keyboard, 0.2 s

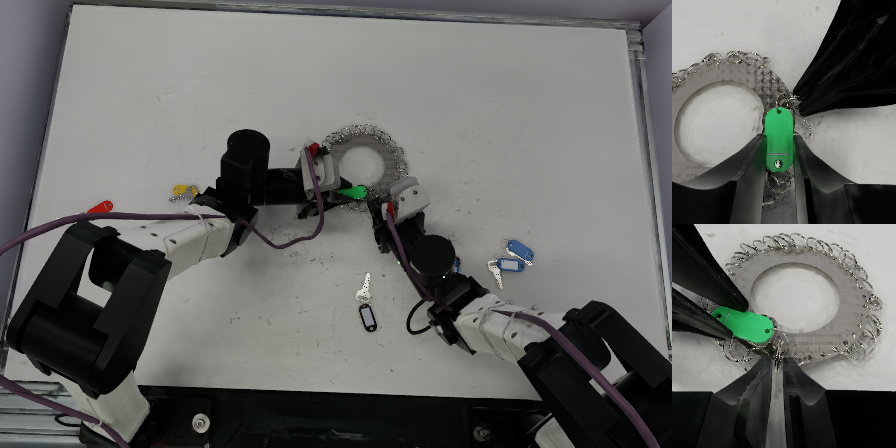R 73 726 203, -44 29 85, 89 1 45, 7. L 22 713 221, 96 26 12, 13 -1 -99, 21. Camera 767, 1 97 22, 100 -1 0

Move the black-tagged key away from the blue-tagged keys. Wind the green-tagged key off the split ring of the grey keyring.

R> x7 L> s1 x21
